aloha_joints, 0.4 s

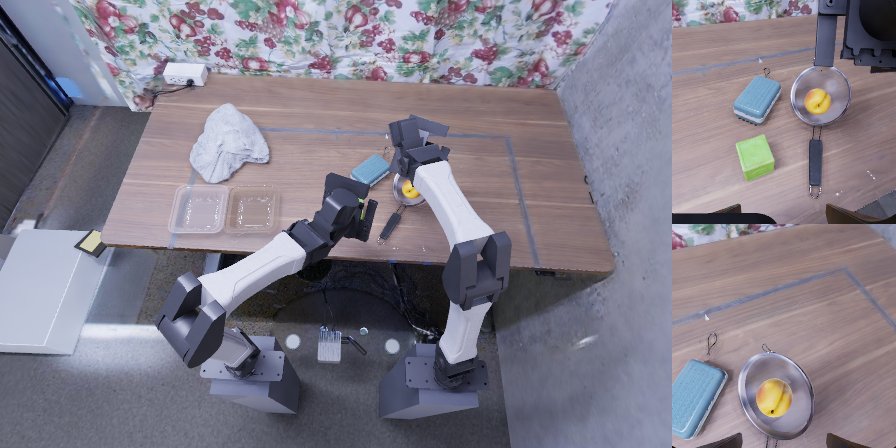R joints 18 110 103 -46 33 31, 466 -172 180, 64 -36 -67, -43 -90 7, 73. L joints -42 83 61 -11 -14 -14, 329 -8 169, 76 -37 -53, -39 -92 8, 73. Camera -140 24 981, 49 1 -87, 4 -100 1
[-0.733, 1.445, 1.063, -0.191, -0.243, -0.249, 0.99, 0.320, 1.918, 1.791, -0.804, 0.579, 0.543, 0.98]

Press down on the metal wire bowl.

[-0.810, 1.601, 1.062, -0.013, -0.260, -0.266, 0.99, 0.351, 2.122, 2.011, -0.989, 0.683, 0.703, 0.98]
